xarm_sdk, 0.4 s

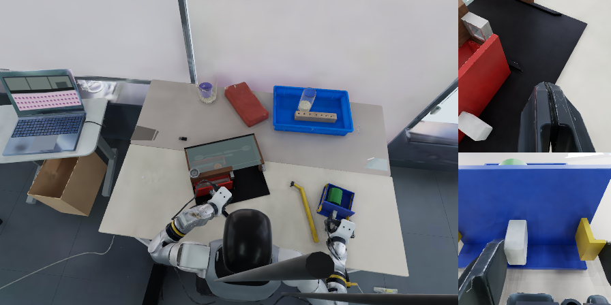R 211 -387 28, 89 -31 -34, -33 -94 0, 67. L 249 46 75, 61 -55 -57, -67 -74 0, 0. Camera -101 41 1093, 48 2 -88, 7 -100 1
right.set_servo_cartesian([211.5, -386.8, 28.4, 179.2, -69.9, -18.6])
right.set_gripper_position(692)
left.set_servo_cartesian([249.4, 45.9, 75.1, -179.8, -55.4, -42.5])
left.set_gripper_position(0)

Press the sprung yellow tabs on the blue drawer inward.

right.set_servo_cartesian([210.6, -388.3, 28.6, 178.7, -69.9, -18.4])
right.set_gripper_position(330)
left.set_servo_cartesian([249.4, 46.1, 75.3, -179.8, -55.4, -42.5])
